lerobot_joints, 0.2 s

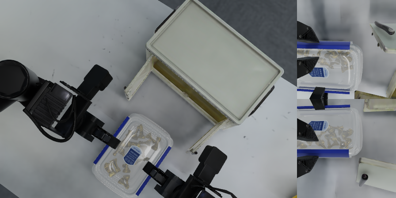R joints 4 -34 25 -108 -99 62 -44, 207 -64 87, -3 47 -88, 8 -88 -47, 30. L joints 19 23 -8 -114 95 67 50, 194 73 90, 5 -46 -88, 9 -88 47, 29. Camera 225 -33 954, 14 12 -98, 65 -76 0
{"right_j1.pos": 4.1, "right_j2.pos": -33.5, "right_j3.pos": 25.3, "right_j4.pos": -108.2, "right_j5.pos": -99.1, "right_j6.pos": 62.3, "right_j7.pos": -44.2, "right_grip.pos": 29, "left_j1.pos": 18.7, "left_j2.pos": 22.5, "left_j3.pos": -8.1, "left_j4.pos": -114.4, "left_j5.pos": 94.7, "left_j6.pos": 66.7, "left_j7.pos": 50.3, "left_grip.pos": 28}

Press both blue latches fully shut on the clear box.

{"right_j1.pos": 4.0, "right_j2.pos": -32.4, "right_j3.pos": 25.6, "right_j4.pos": -108.5, "right_j5.pos": -100.9, "right_j6.pos": 62.8, "right_j7.pos": -43.0, "right_grip.pos": 23, "left_j1.pos": 18.6, "left_j2.pos": 21.8, "left_j3.pos": -8.7, "left_j4.pos": -115.1, "left_j5.pos": 96.3, "left_j6.pos": 67.2, "left_j7.pos": 49.4, "left_grip.pos": 23}
